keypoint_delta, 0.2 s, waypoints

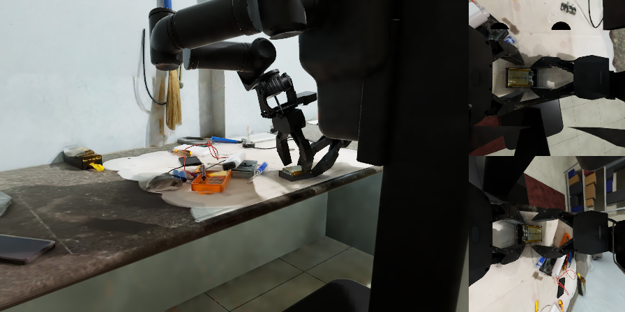R 217 333 1117, -66 64 -39, -51 0 86, 58. L 181 321 1094, 22 97 13, 50 0 -86, 78. Camera 351, 0 25 97, 100 0 0

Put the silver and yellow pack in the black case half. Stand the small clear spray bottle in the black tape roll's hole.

R500500500479500535521499464 L499500500501501496497500504
